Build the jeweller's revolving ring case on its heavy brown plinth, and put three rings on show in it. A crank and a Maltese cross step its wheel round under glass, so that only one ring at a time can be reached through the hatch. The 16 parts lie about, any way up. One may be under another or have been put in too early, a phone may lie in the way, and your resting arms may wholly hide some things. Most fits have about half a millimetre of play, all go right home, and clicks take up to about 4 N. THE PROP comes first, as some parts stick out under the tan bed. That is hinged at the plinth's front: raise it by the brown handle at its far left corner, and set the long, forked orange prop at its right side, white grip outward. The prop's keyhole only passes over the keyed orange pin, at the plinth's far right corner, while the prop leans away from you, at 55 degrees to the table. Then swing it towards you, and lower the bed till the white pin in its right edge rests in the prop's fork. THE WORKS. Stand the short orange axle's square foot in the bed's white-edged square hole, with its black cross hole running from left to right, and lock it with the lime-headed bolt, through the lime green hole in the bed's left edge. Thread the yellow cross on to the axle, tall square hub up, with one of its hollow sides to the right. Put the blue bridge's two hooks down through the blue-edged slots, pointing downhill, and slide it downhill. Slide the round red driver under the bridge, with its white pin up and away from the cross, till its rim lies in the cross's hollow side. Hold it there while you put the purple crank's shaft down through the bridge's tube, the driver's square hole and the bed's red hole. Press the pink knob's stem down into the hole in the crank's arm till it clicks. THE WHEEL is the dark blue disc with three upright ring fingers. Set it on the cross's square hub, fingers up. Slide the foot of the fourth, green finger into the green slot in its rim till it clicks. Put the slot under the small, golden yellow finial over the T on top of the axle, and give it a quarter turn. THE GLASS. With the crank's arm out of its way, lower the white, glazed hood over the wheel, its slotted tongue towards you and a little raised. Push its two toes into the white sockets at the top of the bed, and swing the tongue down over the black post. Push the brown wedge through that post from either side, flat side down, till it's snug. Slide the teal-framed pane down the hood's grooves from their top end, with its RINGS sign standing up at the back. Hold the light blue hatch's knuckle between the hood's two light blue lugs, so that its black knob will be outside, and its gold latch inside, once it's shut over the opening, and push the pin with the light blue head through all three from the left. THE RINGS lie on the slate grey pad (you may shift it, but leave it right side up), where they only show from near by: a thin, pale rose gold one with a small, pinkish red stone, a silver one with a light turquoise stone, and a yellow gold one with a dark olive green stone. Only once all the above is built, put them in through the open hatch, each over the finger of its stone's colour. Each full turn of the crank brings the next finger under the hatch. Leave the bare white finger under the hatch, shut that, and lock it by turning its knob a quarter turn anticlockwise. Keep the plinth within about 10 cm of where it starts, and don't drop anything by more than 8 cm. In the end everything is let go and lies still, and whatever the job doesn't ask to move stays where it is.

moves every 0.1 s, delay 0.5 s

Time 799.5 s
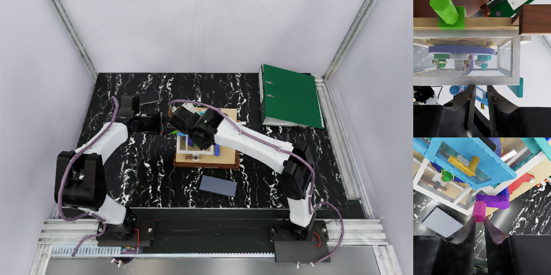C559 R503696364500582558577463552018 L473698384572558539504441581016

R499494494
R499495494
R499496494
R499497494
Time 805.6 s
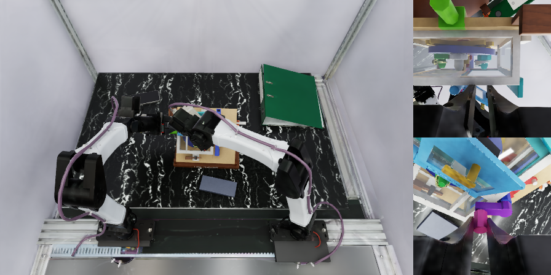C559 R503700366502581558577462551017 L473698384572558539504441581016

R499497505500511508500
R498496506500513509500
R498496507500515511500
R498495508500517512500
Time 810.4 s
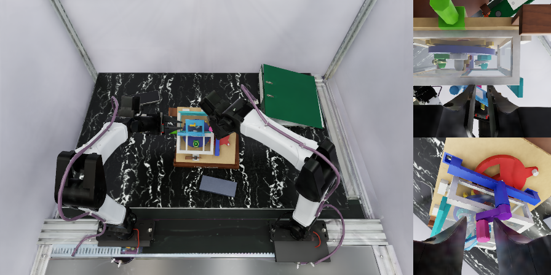C559 R508694376504582557542550424035 L473698384572558539504441581016

R503518496495441452500
R503516495495439451500
R503513495495437451500
R502511495495437451500
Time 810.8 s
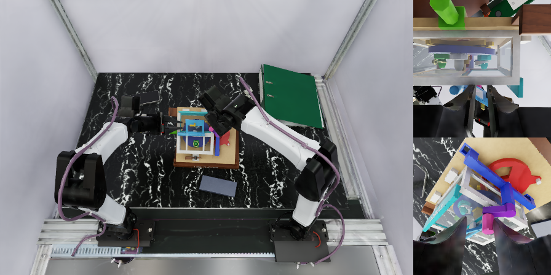C559 R507689377501580560566545440035 L473698384572558539504441581016

R501511495495436451500
R501511495496436451500
R502512495496437450500
R501511497496437451500
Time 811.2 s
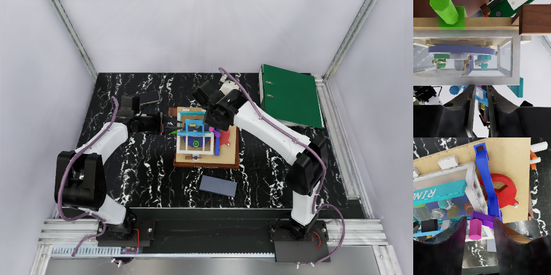C559 R508690378502580560598511482035 L473698384572558539504441581016

R499511499496437451500
R499512500496437451500
R499515500496438450500
R497514500496437451500
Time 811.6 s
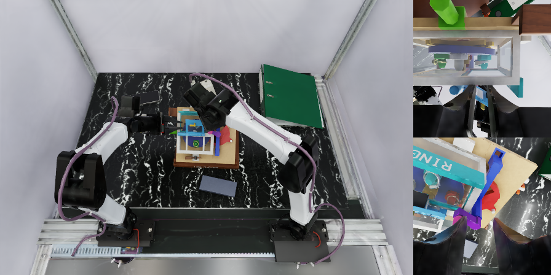C559 R509690378501580560589472536035 L473698384572558539504441581016

R494509501496437454500
R492504502497443461500
R492498502498449467500
R491494501500464479500
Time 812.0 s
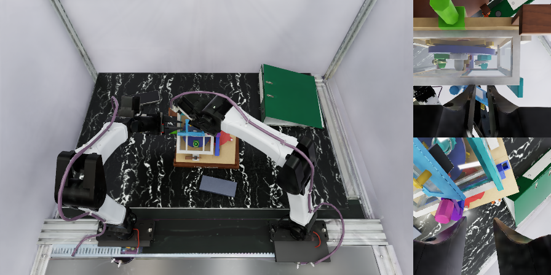C559 R510690377501580560538444574035 L473698384572558539504441581016

R491494500500477488500
R490497499500487494500
R491500498499492497500
R492502497499494498475
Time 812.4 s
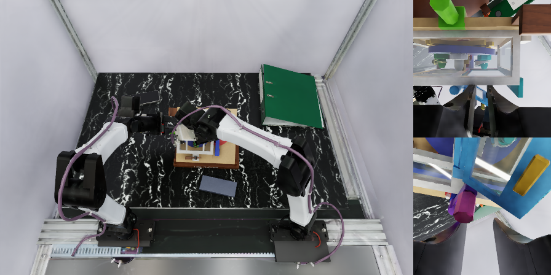C559 R511694378505583556471447580035 L473698384572558539504441581016

R492502497499495499475
R493502497499496500481
R495502498
R498503499
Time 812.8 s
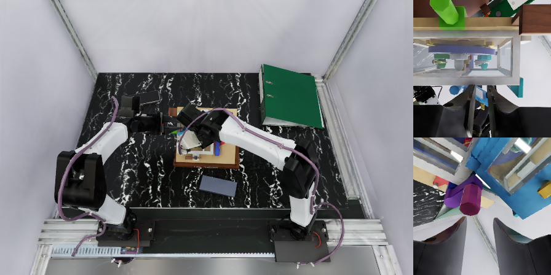C559 R510692378504582557448452571035 L473698384572558539504441581016

R499503499
R499503499
R500503499
R500503499
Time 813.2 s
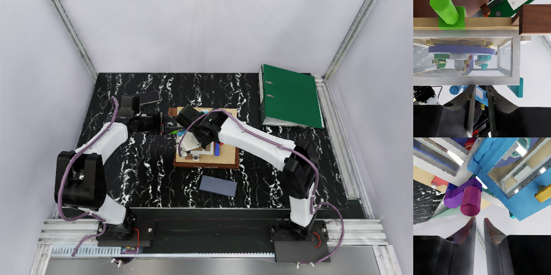C559 R509692378503582558444453569010 L473698384572558539504441581016

R501502499
hold
hold
hold
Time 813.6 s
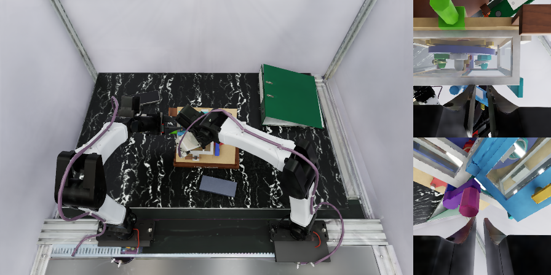C559 R508692378502582558444453568010 L473698384572558539504441581016

hold
R500499498500499500521
R500499497500498499521
R500499496500498499516
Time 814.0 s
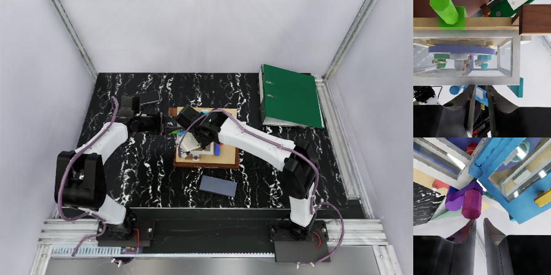C559 R508693378502582557444454568010 L473698384572558539504441581016

R500497496
R499496495
R499495495
R497496494
R496497494
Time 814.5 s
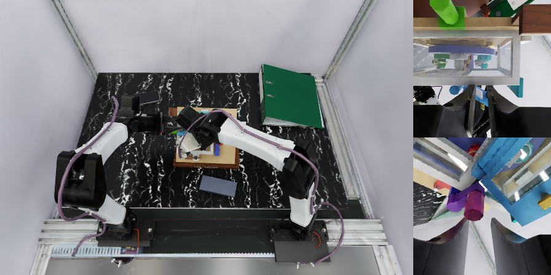C559 R508693377502583556443454569030 L473698384572558539504441581016

R497498495
R496499495
R496500496
R497500497
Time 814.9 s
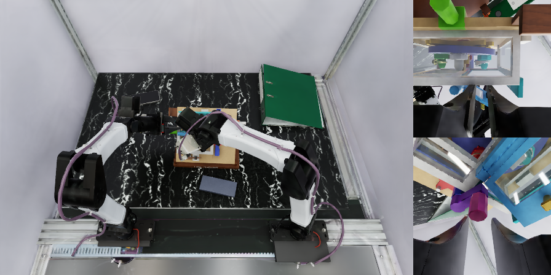C559 R508693376502583556442455568030 L473698384572558539504441581016

R499499498
R500500500
hold
hold
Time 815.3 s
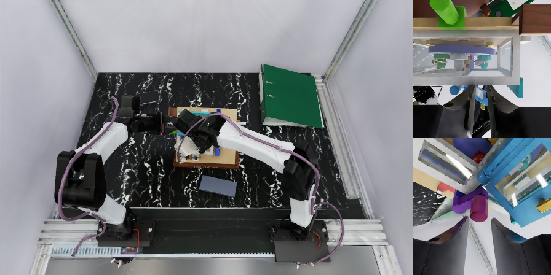C559 R506693375500583556441455567030 L473698384572558539504441581016

R500500500
R498500499
R497501499
R496502498
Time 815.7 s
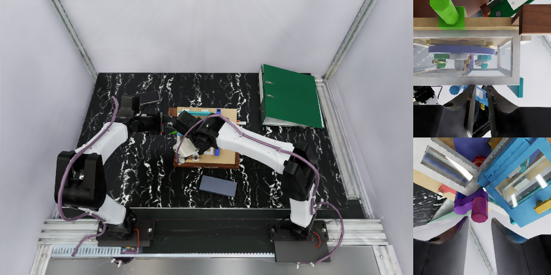C559 R506693374500583556441454567030 L473698384572558539504441581016

R496503499
R496505499
R495505499
R495506499
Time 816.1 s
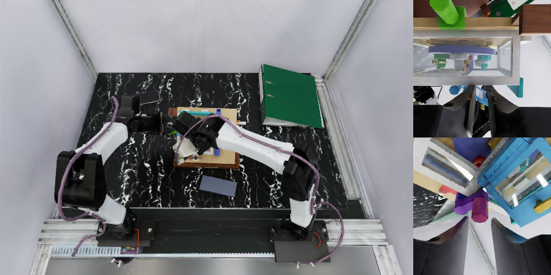C559 R505693373500582557442454567030 L473698384572558539504441581016

R496505499
R496505498
R498504499
R499504501
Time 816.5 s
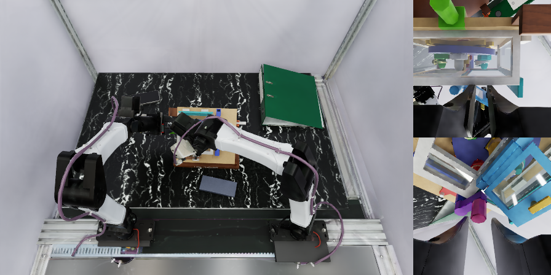C559 R504693373499582557443453567030 L473698384572558539504441581016

R500503502
R501503502
R501503502
R502503502
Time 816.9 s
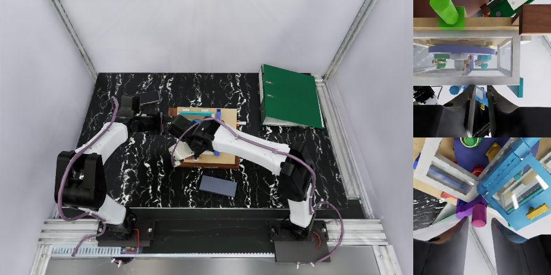C559 R502694372499582557443453567030 L473698384572558539504441581016

R501503502
R501502501
hold
hold
hold
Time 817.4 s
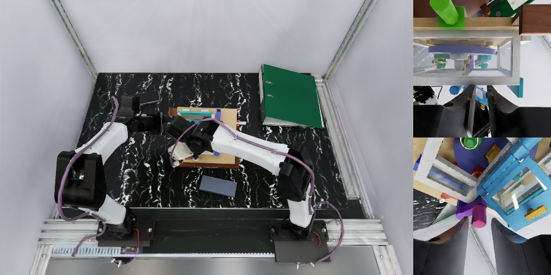C559 R502694371499582557443453567030 L473698384572558539504441581016

hold
R500500500500500501480
R500500500500500501480
R500500500500500501484
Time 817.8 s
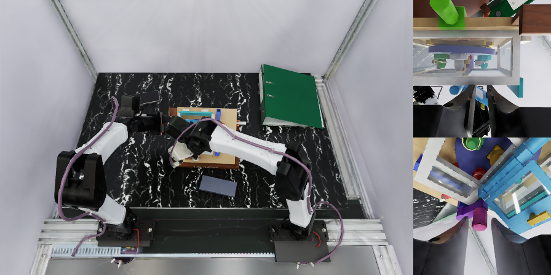C559 R502695372501582557442454567030 L473698384572558539504441581016

R500500500500500501493
R500500500500500500493
R500500500500500500493
hold
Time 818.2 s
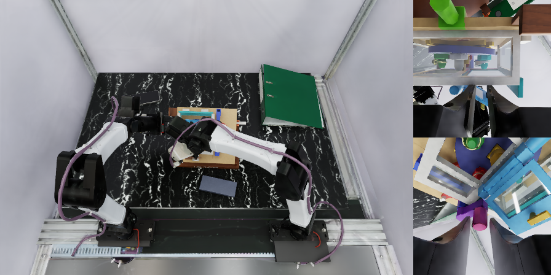C559 R502695372501582557442454567022 L473698384572558539504441581016

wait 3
R500500502
R500499504
R501499504
R500499504
R500498505
R501497505
R502496506
R503496508
R504495509
R506494510
R507493511
R509493511
R511493511
R512493511
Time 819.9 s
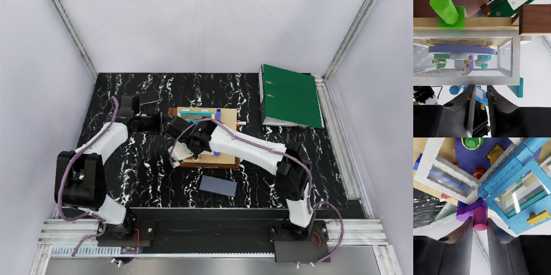C559 R502695372501582557442454567018 L473698384572558539504441581016

R514493510
R514494510
R514495508
R513497506
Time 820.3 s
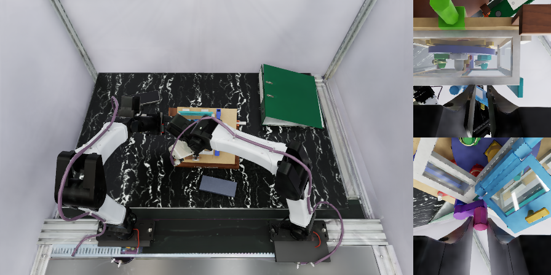C559 R502694373501582557442454567018 L473698384572558539504441581016

R510498504
R508498504
R506499504
R506499504
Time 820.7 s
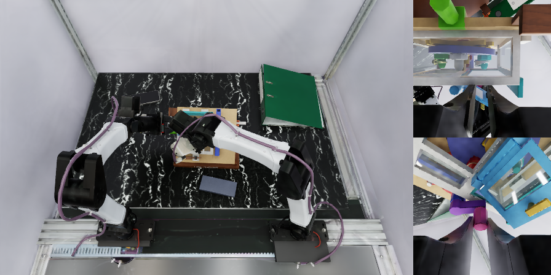C559 R504693375502582558442454567018 L473698384572558539504441581016

R506499504
R505499503
R504500502
R501500501
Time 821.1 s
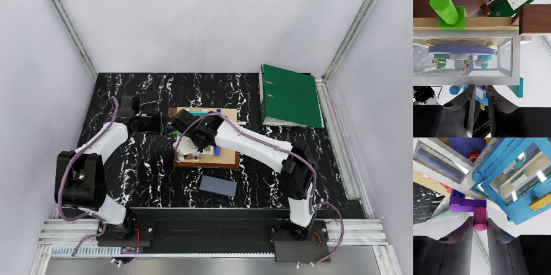C559 R506692375502582558442454567018 L473698384572558539504441581016

hold
hold
hold
R500500501500502501490
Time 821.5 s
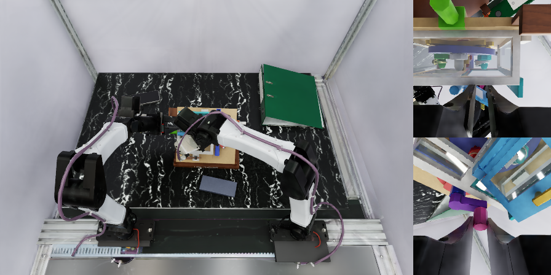C559 R507692376501582557442454567018 L473698384572558539504441581016

R501500501500503501490
R501500502500504503490
R502500502500506503490
R503500502500508505490
R503500502500509506490
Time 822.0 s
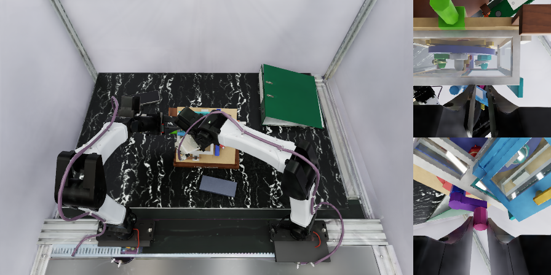C559 R507692376501582557442454567018 L473698384572558539504441581016

R504500502500511507490
R504500502500513508490
R505500502500515510490
R506500501500517512490
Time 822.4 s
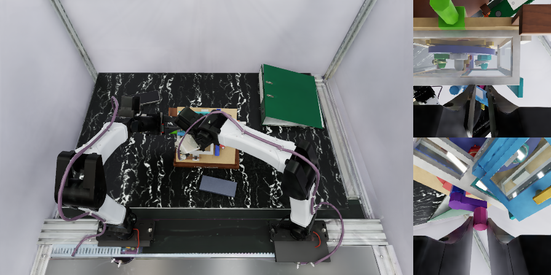C559 R507692376501582557443454568018 L473698384572558539504441581016

R507500501500520513490
R508500501500522515490
R508501500500524516490
R509501500500525516490
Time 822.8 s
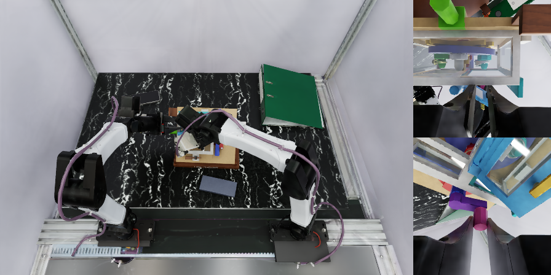C559 R508692376501582557452450572018 L473698384572558539504441581016

R509501499500525517490
R509502499500525517490
R510502498500525516490
R509503497500525516490
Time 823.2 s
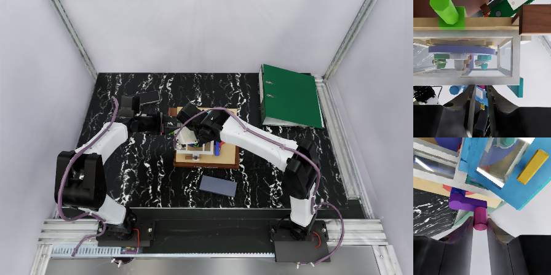C559 R510692376500582557470445578018 L473698384572558539504441581016

R509503497500525516490
R509504496500525516490
R509504495500525516490
R508505494500525516490
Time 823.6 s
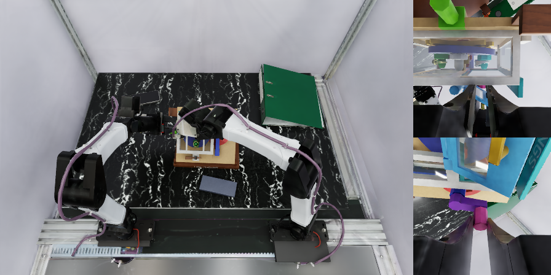C559 R512692376500582557496443582018 L473698384572558539504441581016

R507505494500525516490
R507506493500525516490
R506506493500525516490
R506506492500525516490
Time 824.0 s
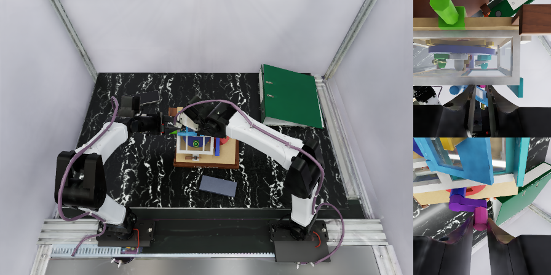C559 R514692376500582558522444580018 L473698384572558539504441581016

R505506492500523515490
R504506492500522514490
R503506493500518511490
R502505493499515509490
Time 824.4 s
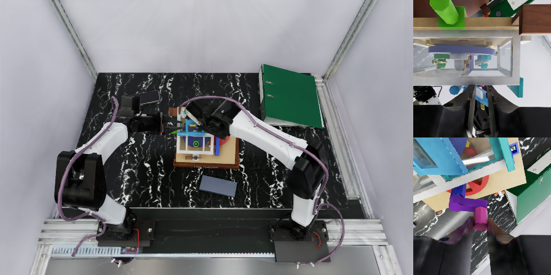C559 R516693375501581558547449572018 L473698384572558539504441581016

R501504494499510506490
R501504495499506504490
R500504496499504502490
R500503496
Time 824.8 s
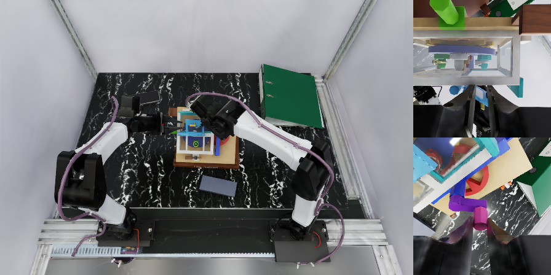C559 R518694373501581558567456560018 L473698384572558539504441581016

R500503496
R500503496
R500503497
R500503497
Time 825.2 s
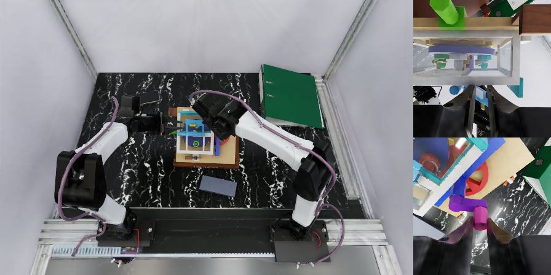C559 R518694373502581559575460553018 L473698384572558539504441581016

R500503497
R500502497
R500502498
R500502498
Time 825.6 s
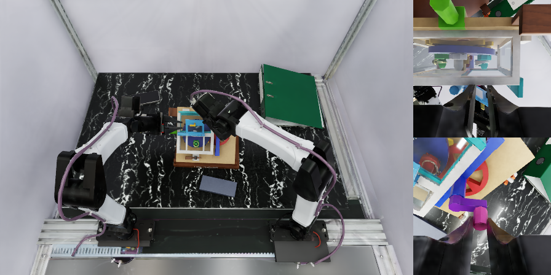C559 R518694372502581559576461552018 L473698384572558539504441581016

R500502498
R500502498
R500502498
R500502498
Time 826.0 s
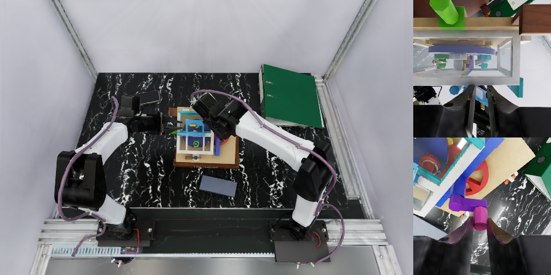C559 R518694372502581558577462551018 L473698384572558539504441581016

R500502498
R500502499
hold
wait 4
R499500500
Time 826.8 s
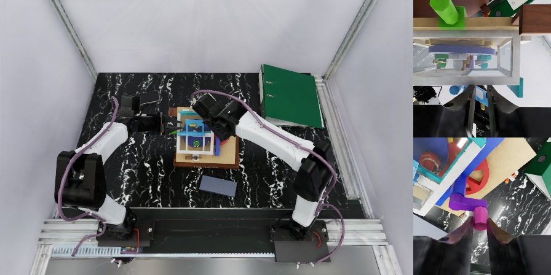C559 R519695372502581558577461551018 L473698384572558539504441581016

R499501500500501501490
R499501500500503502490
R500501499500504503490
R500501499500507505490
R500502498500508506490
R500502497500511508490
R500503497500512509490
R500503497501515512490
R500503497501517513490
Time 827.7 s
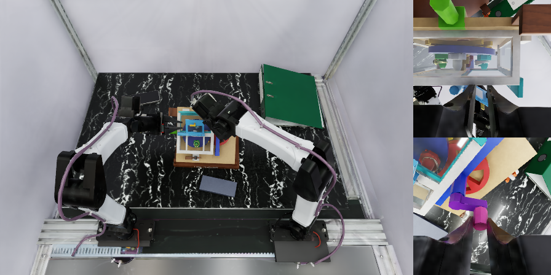C559 R519695372502582558577462551018 L473698384572558539504441581016

R500503497501520516490
R499503497501522517490
R499503497501524518490
R499502497501525519490
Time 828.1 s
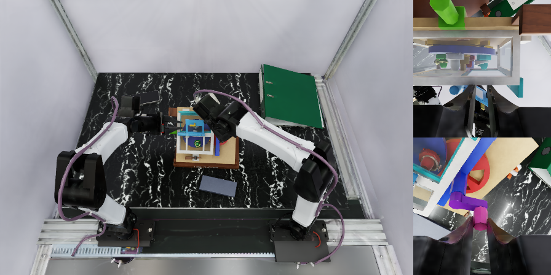C559 R519695370503582558583465545018 L473698384572558539504441581016

R498502498501526519490
R498502498501526520490
R498502498501526520490
R497502498502526520490
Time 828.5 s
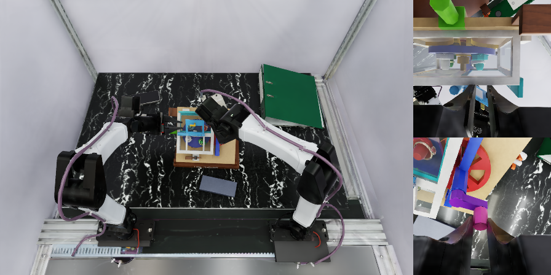C559 R519697368503582558592475531018 L473698384572558539504441581016

R497501498501526519490
R496501498501525519490
R495501498501525519490
R495501498502525519490
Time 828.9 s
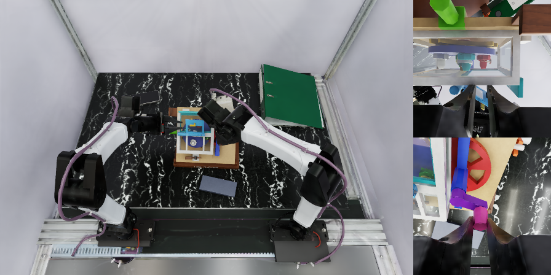C559 R519699366504582557599488510018 L473698384572558539504441581016

R495501498501525518490
R494501498501525518490
R494501498501525518490
R494501498501525518490
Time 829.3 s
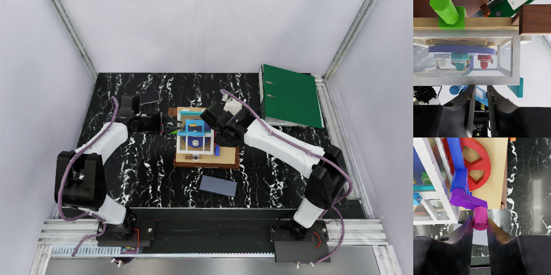C559 R518700364503582557599504488017 L473698384572558539504441581016

R494501498501525517490
R494501498501525517490
R493500498501524517490
R494501499501525517490
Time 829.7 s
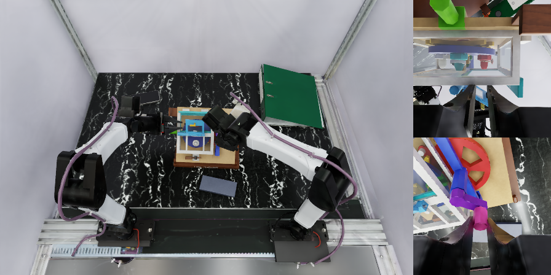C559 R516701363503582557593519467017 L473698384572558539504441581016

R495501500501525516490
R495501500501525516490
R496500501501522513490
R498500501501519511490
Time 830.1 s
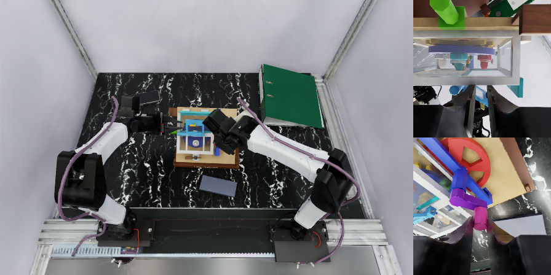C559 R514701362503582556579533448017 L473698384572558539504441581016

R500500501501514508490
R501500501501511506490
R502500501501508504490
R502500501501505502490
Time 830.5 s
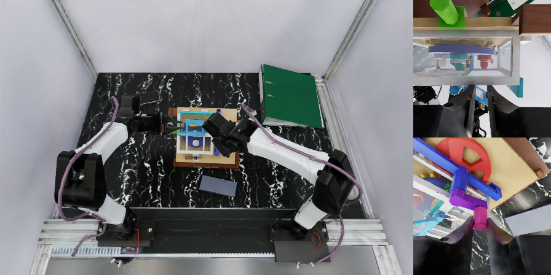C559 R512702362502583556560544433017 L473698384572558539504441581016

R503500501501503500490
R503500501
R503500501501502499518
R503500501501502499518
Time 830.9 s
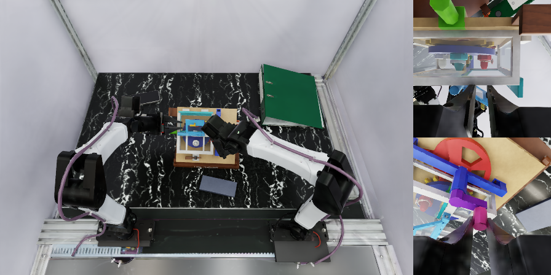C559 R510702362502583556547549427017 L473698384572558539504441581016

R503500501501501499516
R501496502
R499494503
R499495503
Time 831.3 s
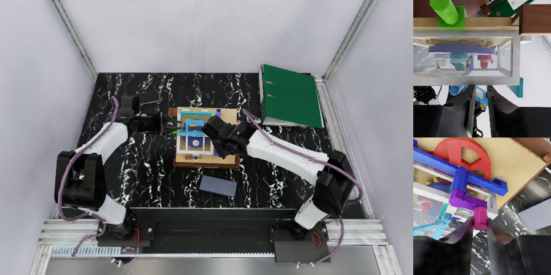C559 R510702362502583556545550426018 L473698384572558539504441581016

R499495503
R498495502
R498495501
R497496501
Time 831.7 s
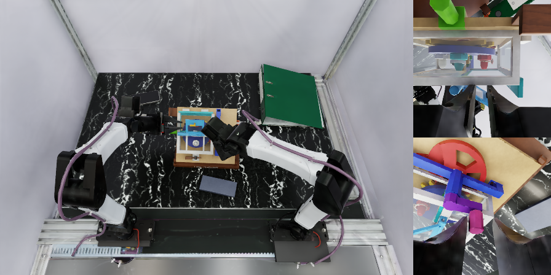C559 R511703361504583556545548425034 L473698384572558539504441581016

R498496501
R498496501
R498496501
R498496501
